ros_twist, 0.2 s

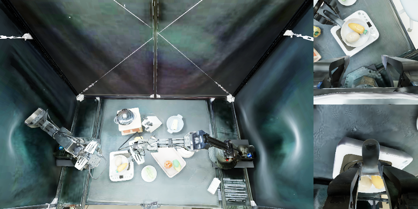R -43 143 69, -16 30 -94, -89 -45 1, 26. L -85 315 225, -17 -33 -93, -89 46 0, 63. Camera -241 -15 1249, 44 0 -90, 1 -100 0

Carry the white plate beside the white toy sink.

right_twist: {linear: {x: -0.002, y: -0.001, z: -0.004}, angular: {x: 0.00, y: 0.00, z: 0.00}}
right_gripper: {position: 0.000}
left_twist: {linear: {x: 0.000, y: 0.000, z: 0.000}, angular: {x: 0.00, y: 0.00, z: 0.00}}
left_gripper: {position: 0.063}
